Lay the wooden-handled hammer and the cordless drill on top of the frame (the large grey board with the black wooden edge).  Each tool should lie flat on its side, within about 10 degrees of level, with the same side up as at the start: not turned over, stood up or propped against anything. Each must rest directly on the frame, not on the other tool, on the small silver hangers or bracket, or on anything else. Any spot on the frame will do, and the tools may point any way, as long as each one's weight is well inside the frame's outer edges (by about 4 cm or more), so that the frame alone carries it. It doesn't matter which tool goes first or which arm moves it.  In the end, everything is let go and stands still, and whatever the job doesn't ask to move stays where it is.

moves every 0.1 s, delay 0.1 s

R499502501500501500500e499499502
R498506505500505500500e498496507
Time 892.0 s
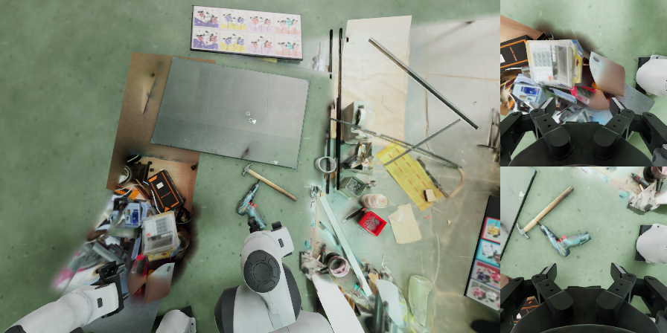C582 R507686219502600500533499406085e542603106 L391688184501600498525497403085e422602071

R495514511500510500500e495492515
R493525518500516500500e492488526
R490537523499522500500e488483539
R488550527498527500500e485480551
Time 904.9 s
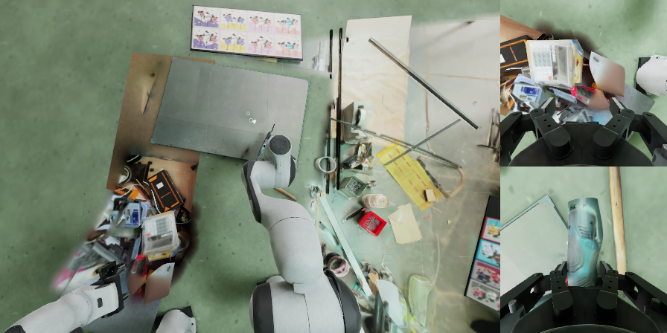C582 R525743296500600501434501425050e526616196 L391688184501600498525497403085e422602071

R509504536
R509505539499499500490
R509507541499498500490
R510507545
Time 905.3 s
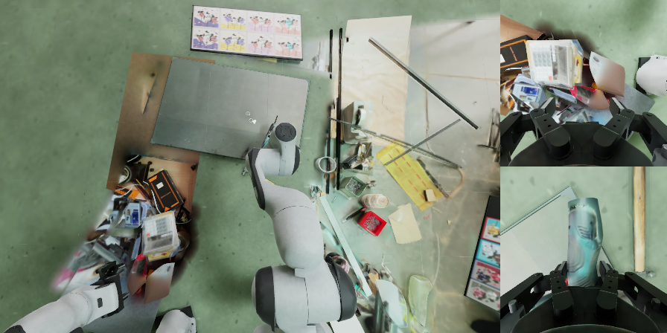C582 R529743307500600501435501424050e528622202 L391688184501600498525497403085e422602071

R507506537
R506515532
R504522526498499501490
R502526522
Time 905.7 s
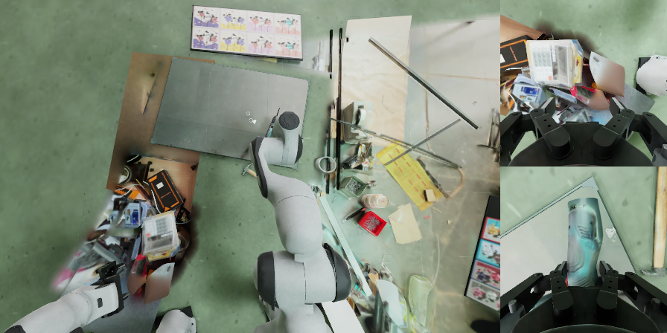C582 R533744317501600502436502423050e529629208 L391688184501600498525497403085e422602071

R500526520
R499522517
R497518513
R496514508
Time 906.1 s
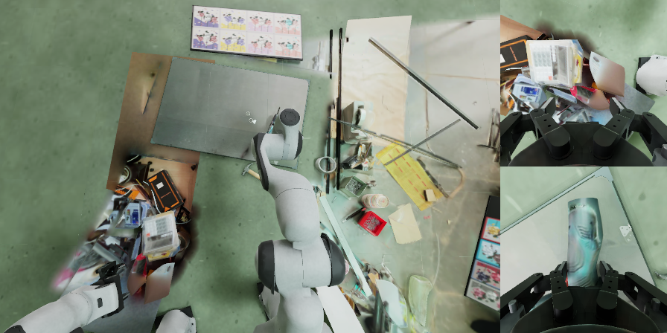C582 R535751321501600501437501422050e530636213 L391688184501600498525497403085e422602071

R495512505
R495511503
R495511503
R495512503
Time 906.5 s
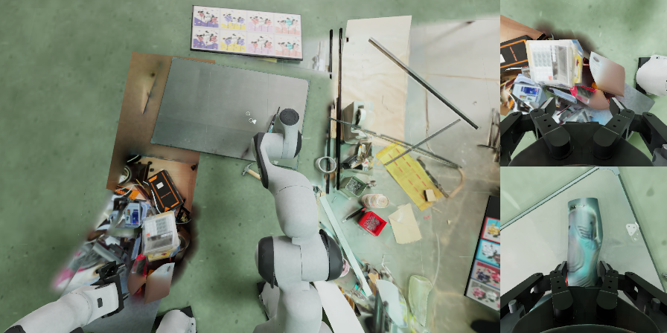C582 R535754322501600500437501422050e530639214 L391688184501600498525497403085e422602071

R495511503
R496509503
R496507503
R496505503
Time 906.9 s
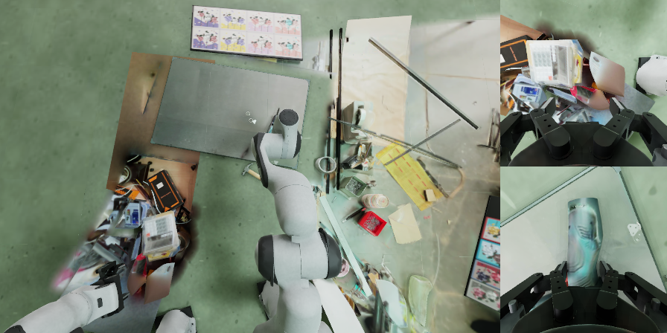C582 R535756322501600500437500422050e530641215 L391688184501600498525497403085e422602071

R495503504
R495503504
R496503503
R497503501
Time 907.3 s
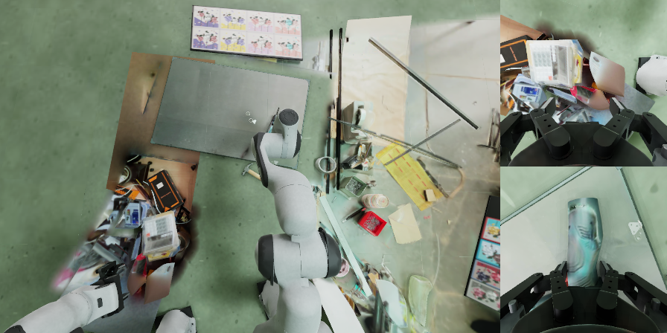C582 R534756323500600500437500422050e530641215 L391688184501600498525497403085e422602071

R499502500
hold
hold
R500500499500500500525
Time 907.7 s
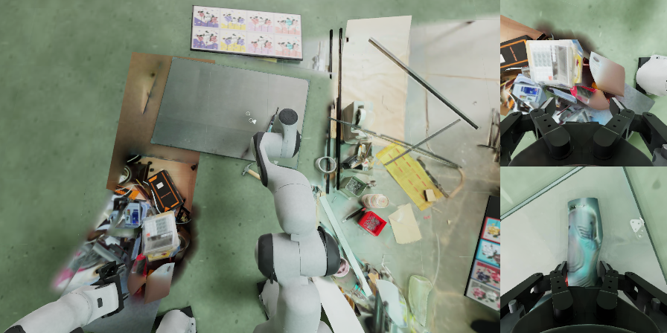C582 R534757323500600500437500422050e530642216 L391688184501600498525497403085e422602071

R500500499500500500525
R500500499500500500525
R500500498500500499520
R501506493498500499509
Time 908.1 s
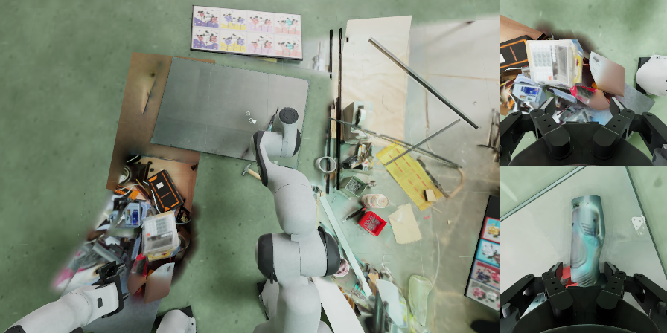C582 R534755325499600502437501422071e530642216 L391688184501600498525497403085e422602071

R501510490
R501511491
R501509493
R501508496
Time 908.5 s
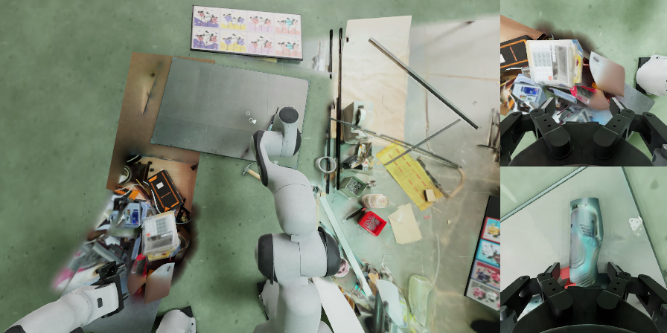C582 R534755324499600500437499422075e530642216 L391688184501600498525497403085e422602071

R501505499
R501502501
R501501502
R501500503
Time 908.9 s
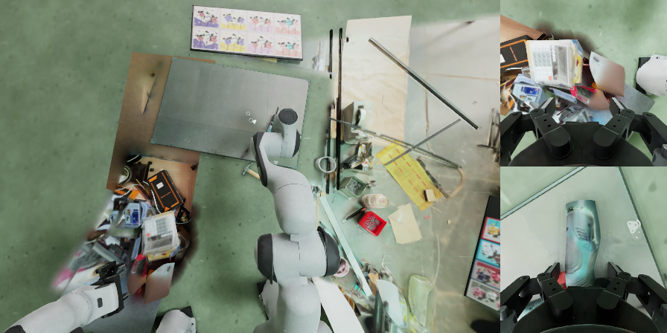C582 R534757322500600498437499422075e529642216 L391688184501600498525497403085e422602071

R501500503
R501500502
hold
hold
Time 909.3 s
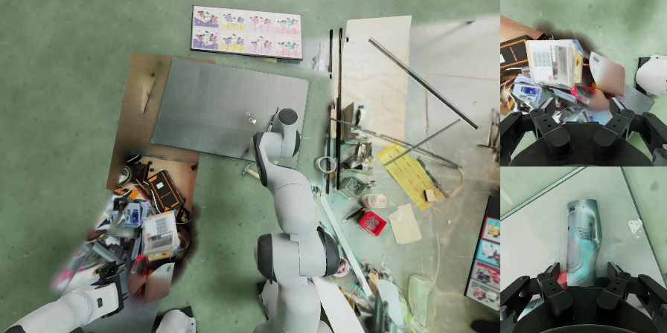C582 R534757323500600499437499422075e529642215 L391688184501600498525497403085e422602071

R500480500
R500460500
R494441490500500500477
R488427478499499500477
R481441462498498500478
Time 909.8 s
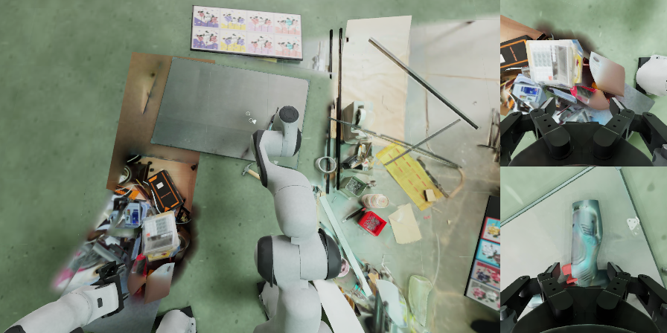C582 R533749324500600502437501422068e529638214 L391688184501600498525497403085e422602071

R477461449498498500491
R475481441497498499500
R482494450498499499500
R483500452498499499500
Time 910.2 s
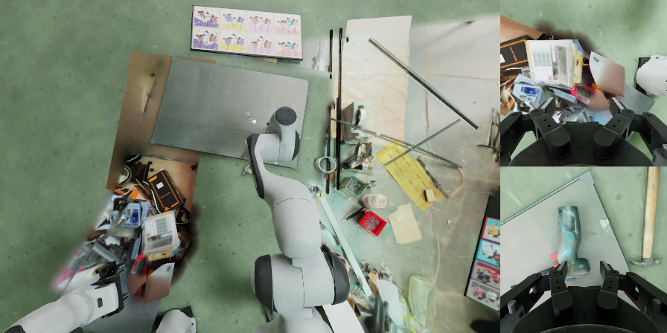C582 R526737315499600501439500420052e527626206 L391688184501600498525497403085e422602071

R483501454499498498500
R481501451
R484497460
R482496457500498499500
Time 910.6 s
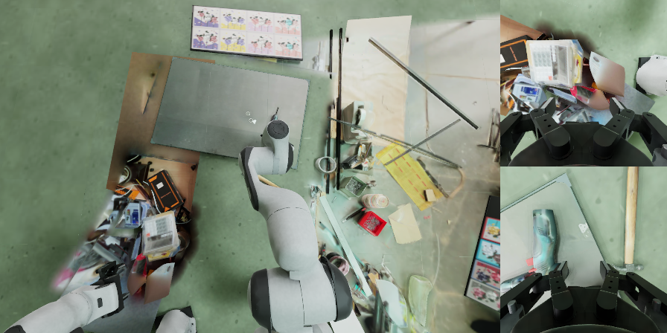C582 R520740304499600500441499419052e525620200 L391688184501600498525497403085e422602071

R481495457
R482495457500498499500
R483495459
R486495464500498498500
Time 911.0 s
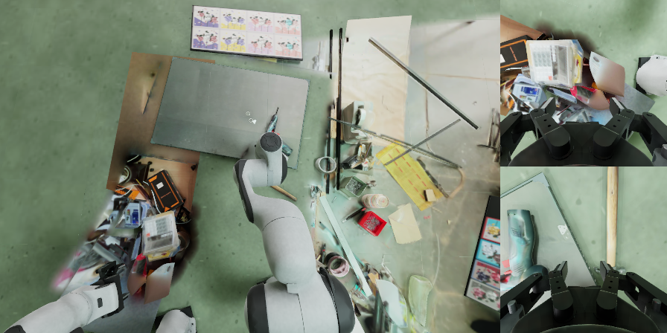C582 R514742294498600499443499418052e523615195 L391688184501600498525497403085e422602071

R488494470
R491494475
R493494479
R495494482
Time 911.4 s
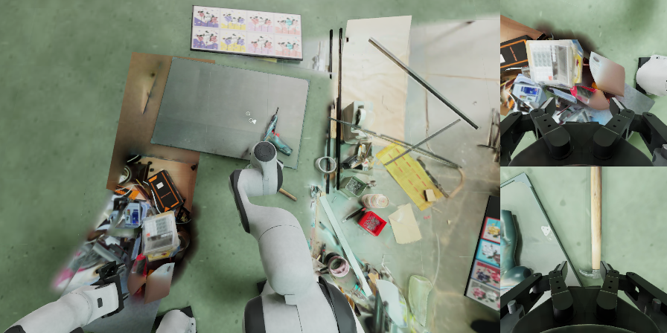C582 R510742287499600499444499417052e522612192 L391688184501600498525497403085e422602071

R496493484
R496493484501499499500
R495493485
R495493485
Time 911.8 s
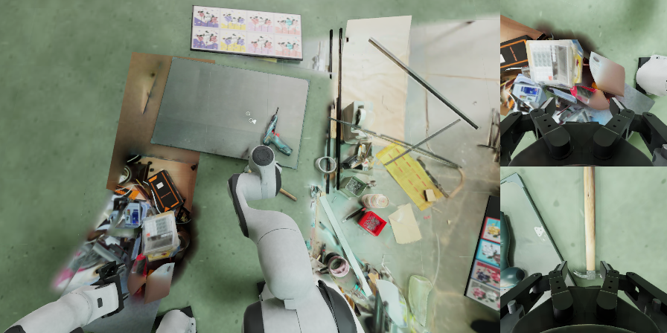C582 R509743284499600499444499417052e522611190 L391688184501600498525497403085e422602071

R497493487
R498493490
R500492492
R500492494
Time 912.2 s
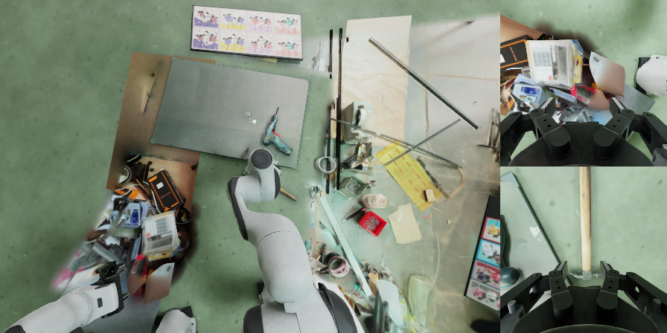C582 R508743282499600500445499416052e522610189 L391688184501600498525497403085e422602071

R500492494
R500493494
R500493494
R500495496
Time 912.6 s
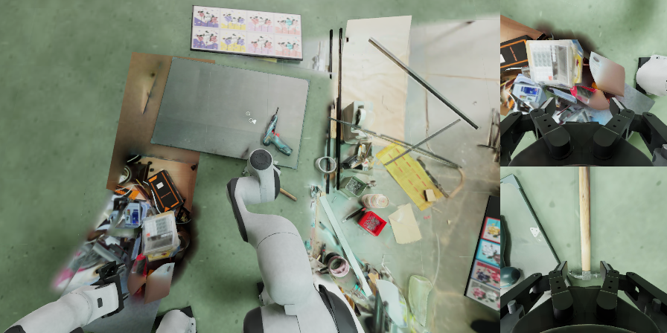C582 R508742282499600500445500416052e522610188 L391688184501600498525497403085e422602071

R501497497
R502499499
R502501501
R502502501
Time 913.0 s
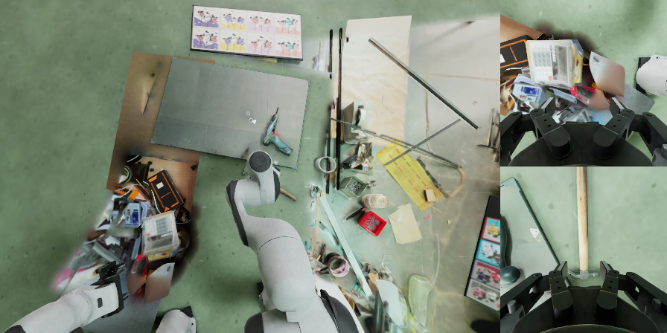C582 R507741280500600500445500417052e523608186 L391688184501600498525497403085e422602071

R500502502
R499502501
R499502501
R499502501
R500502501
R500502502
R500502502
R510510494
R521518487
R522519486
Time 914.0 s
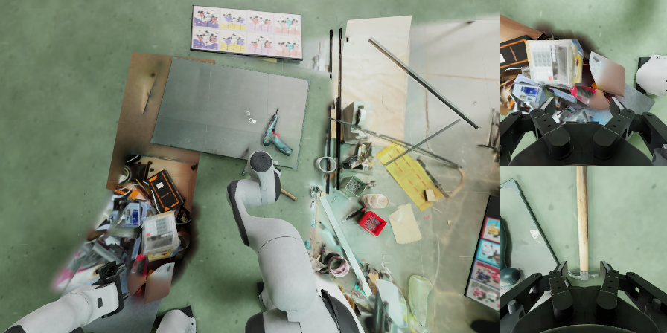C582 R508741280500600500444500417052e523609187 L391688184501600498525497403085e422602071

R521526488500498500500
R516528492
R512528495501497500500
R509527497
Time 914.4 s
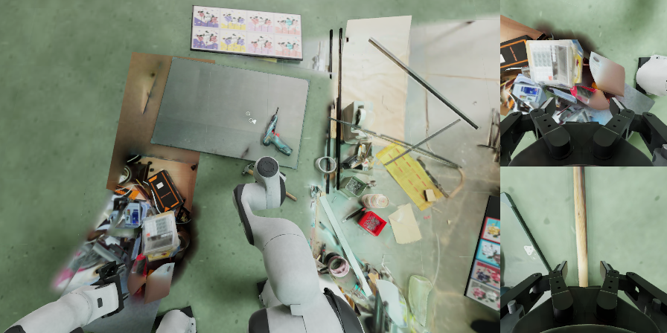C582 R514748275500600499444499417052e524609188 L391688184501600498525497403085e422602071

R507523499
R505519501
R504515502
R503512503
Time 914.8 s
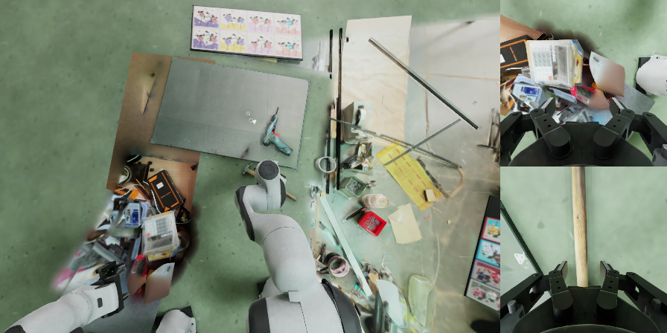C582 R516755274500600499444499417052e524612191 L391688184501600498525497403085e422602071

R503511503
R502511504
R502512504
R502510504
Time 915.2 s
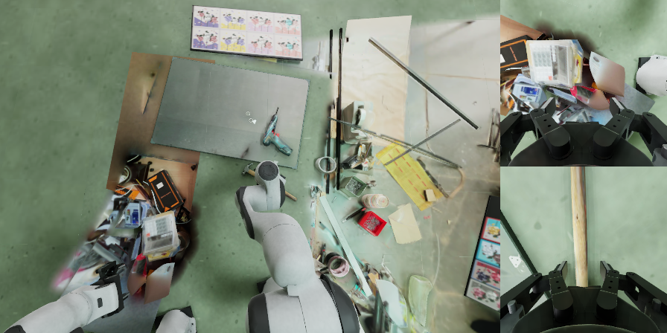C582 R516757274500600499444499417052e524613193 L391688184501600498525497403085e422602071

R502508504
R502505505
R502503505
R502502505
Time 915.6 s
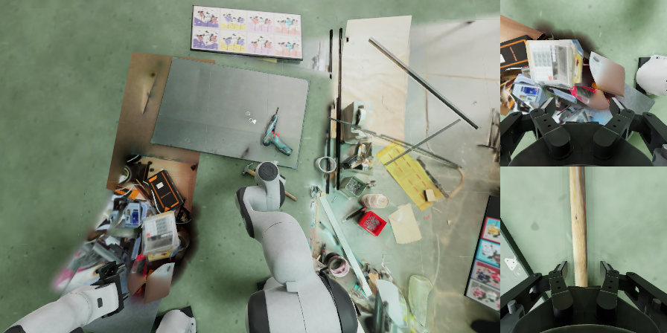C582 R516759273501600499444499417052e524614194 L391688184501600498525497403085e422602071

R502502505
R502502505
R501502503
R500501503
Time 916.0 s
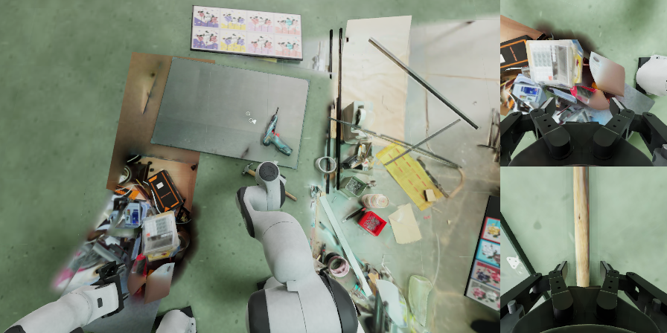C582 R516759274500600500446500416052e524614194 L391688184501600498525497403085e422602071

R499501502
R499500502
R499500502
R499500501
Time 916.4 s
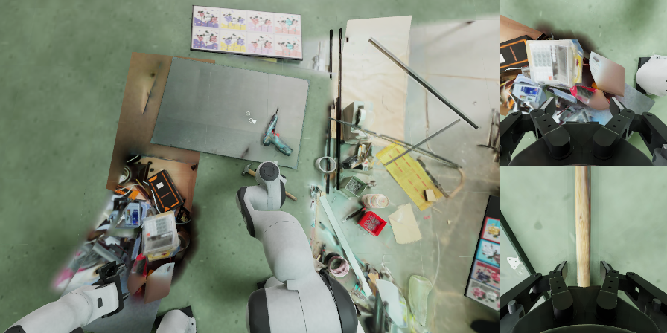C582 R517760275500600500446500416052e524614195 L391688184501600498525497403085e422602071

R499500501
hold
hold
hold
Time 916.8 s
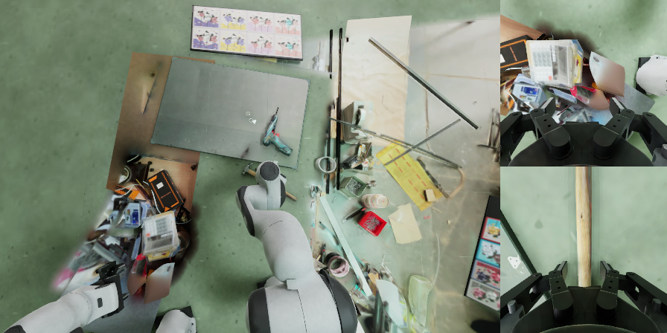C582 R516760275500600500446500416052e524615195 L391688184501600498525497403085e422602071

hold
R499499499500500500460
R499499499500500500460
R499499499500500500460
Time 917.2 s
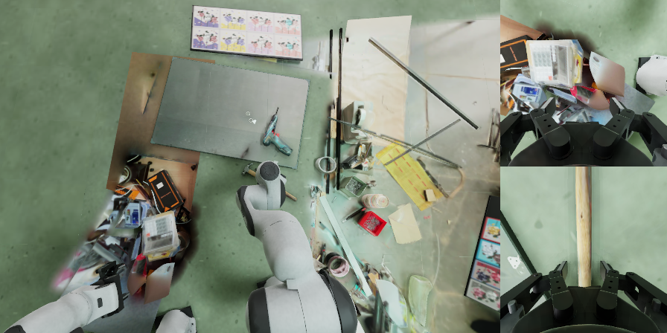C582 R516760275500600500446500416045e524615195 L391688184501600498525497403085e422602071

R500499499500500500462
R500499499500500500476
R500499499500500500485
R500499499500500500484
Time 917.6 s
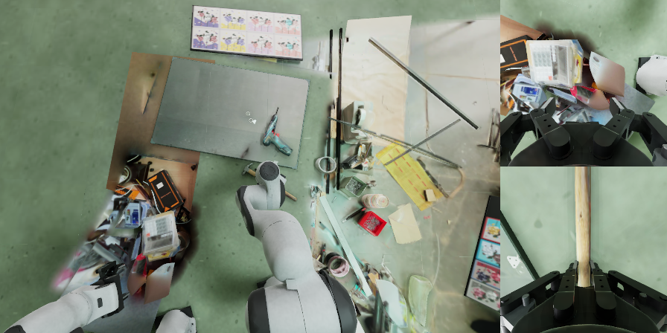C582 R516760275500600500446500416016e524614194 L391688184501600498525497403085e422602071

R500499499500500500484
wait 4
R500492499
R500485499
R500471499
R500456499
R500442499
R500433499
R501446498
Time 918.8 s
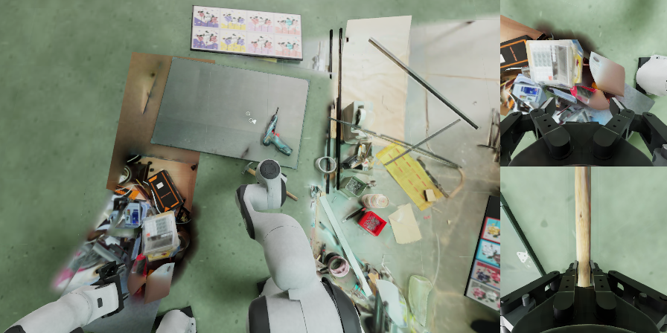C582 R516752276500600499446499416016e524611191 L391688184501600498525497403085e422602071

R501463496
R502481494
R502493493
R503497492
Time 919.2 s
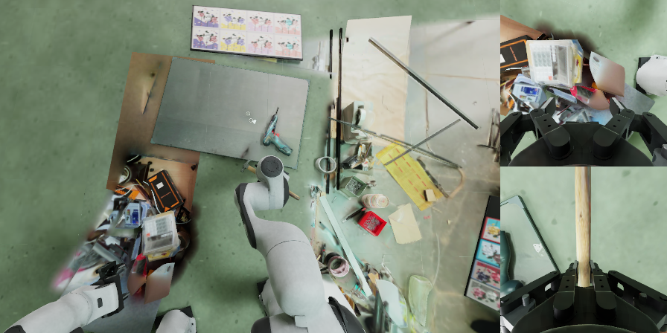C582 R516742277499600500446500416016e525607184 L391688184501600498525497403085e422602071

R503496493
R503495496
R502494497
R501493498
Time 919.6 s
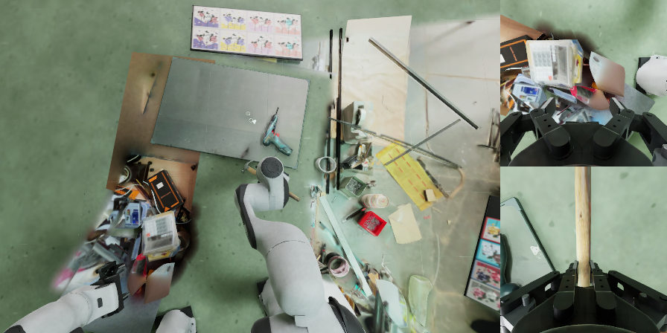C582 R516743275499600500446499416016e525607184 L391688184501600498525497403085e422602071

R501494498
R501496498
R502498499
hold
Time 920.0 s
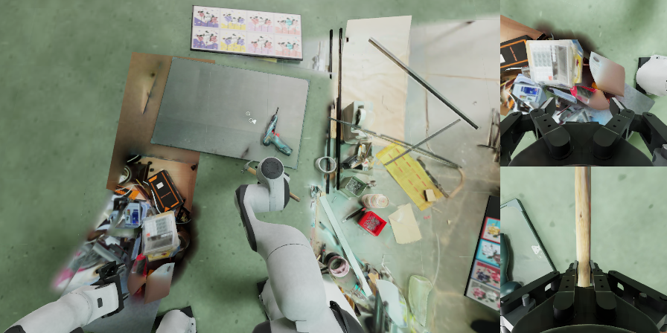C582 R516741275499600500446499416016e526606183 L391688184501600498525497403085e422602071

R501502501
R501502501
R500502501
R500502502
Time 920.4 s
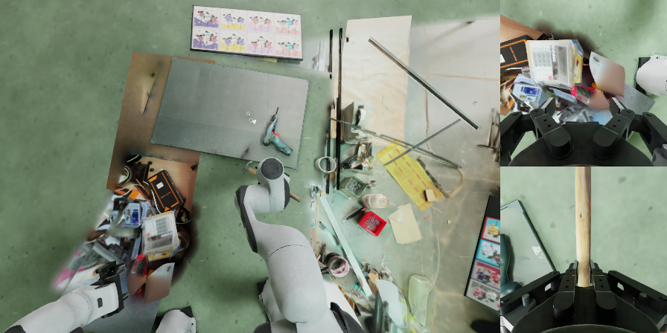C582 R516741274500600500446500416016e526606182 L391688184501600498525497403085e422602071

R500502502
R500502502
R500502502
R500502502
R492501512
R485501522
R476501534
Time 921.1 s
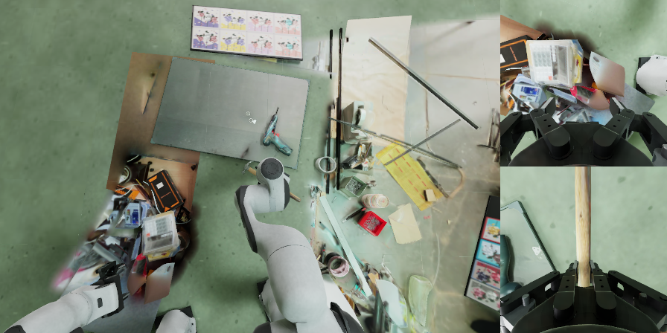C582 R516740275500600500446500416016e525606183 L391688184501600498525497403085e422602071

R470502544
R468504547
R468506549
R469507550
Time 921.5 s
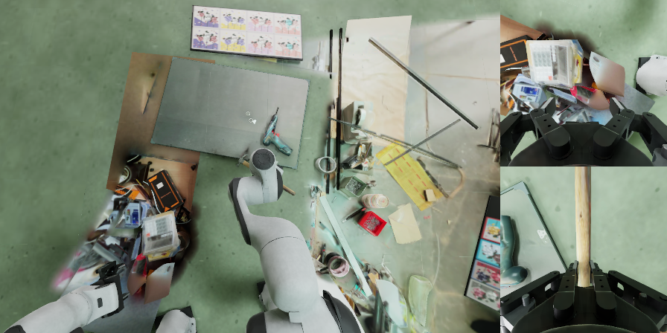C582 R509739284500600501446501416016e523609187 L391688184501600498525497403085e422602071

R469506550
R469505550
R468505550
R467505550
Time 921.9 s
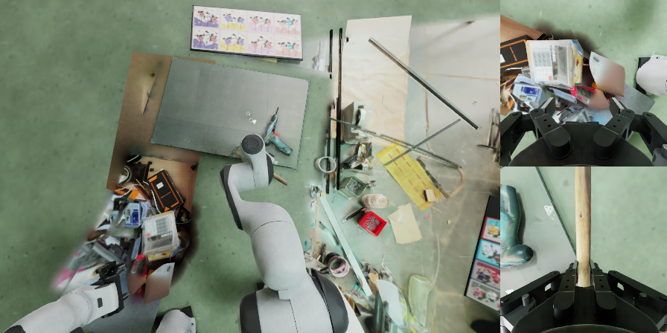C582 R501739296500600500446500416016e520616195 L391688184501600498525497403085e422602071

R466505550
R466505551
R466505551
R466509551
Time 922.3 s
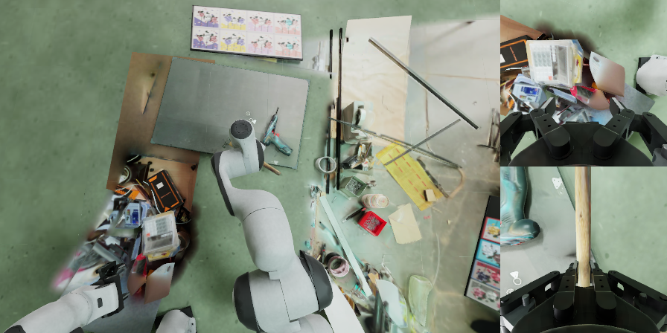C582 R492739308500600500446500416016e516624203 L391688184501600498525497403085e422602071

R466513551
R467516549
R473526540
R480532531
